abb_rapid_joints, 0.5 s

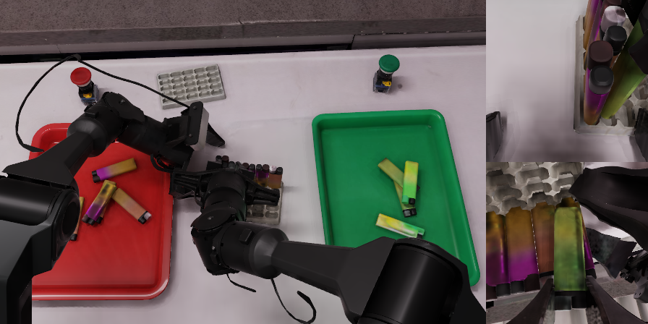R joints 58 116 -71 -66 46 -57, 360 4 89, 74 -6 -67, 23 96 17, 22. L joints -15 135 -92 -57 62 115, 397 28 21, -12 -71 -70, -99 13 4, 99. Camera -2 0 871, 43 -2 -90, -6 -100 0
T_ROB_R: MoveAbsJ [57.5,116.3,-71.0,-65.9,45.6,-56.9], vmax, fine, tool0;
T_ROB_R: g_MoveTo 21.8;
T_ROB_L: MoveAbsJ [-15.4,135.0,-91.8,-57.4,62.3,115.0], vmax, fine, tool0;
T_ROB_L: g_MoveTo 99.3;

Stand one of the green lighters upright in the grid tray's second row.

T_ROB_R: MoveAbsJ [57.7,116.3,-70.3,-65.9,44.4,-56.9], vmax, fine, tool0;
T_ROB_R: g_MoveTo 10.8;
T_ROB_L: MoveAbsJ [-15.6,135.4,-92.1,-56.2,62.4,114.8], vmax, fine, tool0;
T_ROB_L: g_MoveTo 99.7;
